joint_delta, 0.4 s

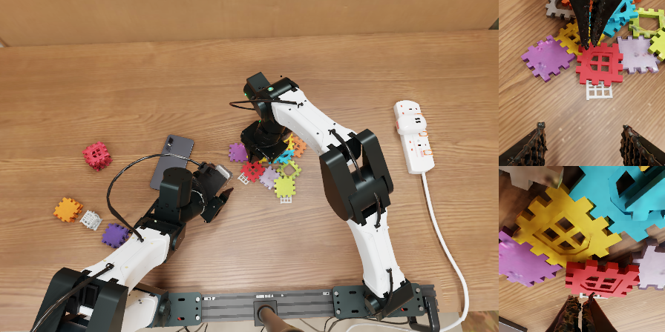R joints 28 135 108 -68 -23 71, 354 17 43, -26 30 -92, -70 -71 -4, 0. L joints -18 78 19 15 20 20, 280 99 68, 54 -53 -65, -71 -70 -2, 46. Camera 33 32 908, 33 0 -94, -4 -100 -1

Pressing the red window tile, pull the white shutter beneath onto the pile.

R502500484502501497500 L425620549599434429501
